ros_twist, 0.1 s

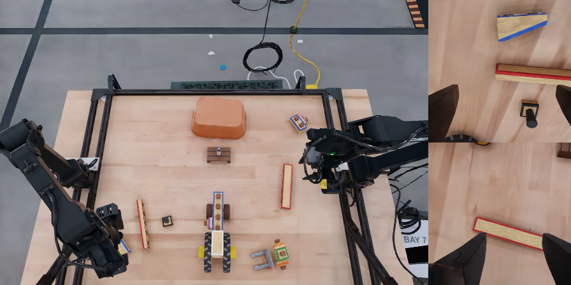R -21 -253 204, -5 46 -89, 99 11 0, 45. L -215 267 135, -4 -13 -99, 95 29 -8, 79. Camera -298 -4 1021, 41 1 -91, 0 -100 -1

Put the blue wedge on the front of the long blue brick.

right_twist: {linear: {x: 0.000, y: 0.000, z: 0.000}, angular: {x: 0.00, y: 0.00, z: 0.00}}
right_gripper: {position: 0.046}
left_twist: {linear: {x: 0.007, y: 0.107, z: -0.129}, angular: {x: 0.28, y: -0.15, z: 0.15}}
left_gripper: {position: 0.079}
